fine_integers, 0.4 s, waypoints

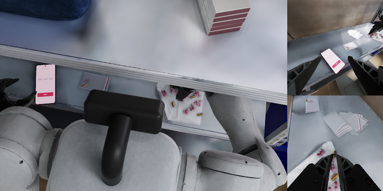R 405 -72 18, 15 54 -83, 96 -29 -1, 12. L 254 399 139, 74 -33 -59, -41 -91 0, 82. Camera -87 -63 1232, 33 6 -94, 19 -98 0
40474,-7221,1780,-21733,-16146,-6519,1232,25360,39924,13868,25861,-5480,13122,8220

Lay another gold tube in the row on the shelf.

40571,-7186,1010,-21743,-16181,-6556,1188,25360,39924,13868,25861,-5480,13122,8220
